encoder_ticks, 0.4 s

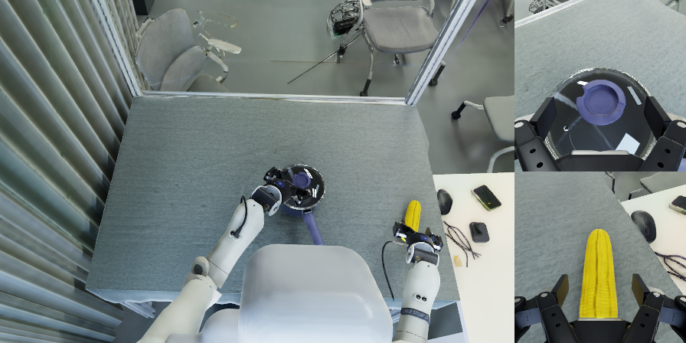R joints -5 -16 -16 -75 73 -1 38, 437 -468 59, 72 -25 -64, -33 -94 0, 78. L joints -36 -10 -31 -66 -72 -5 -45, 541 -79 171, 63 -53 -57, -64 -77 0, 88. Camera -16 34 1227, 48 2 -88, 3 -100 0
1987,1866,1867,1190,2876,2032,2483,78,1637,1938,1698,1299,1232,1990,1531,88

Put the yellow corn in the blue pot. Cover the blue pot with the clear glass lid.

1912,1860,1891,1362,2891,2006,2383,74,1571,1921,1628,1485,1281,2001,1666,85
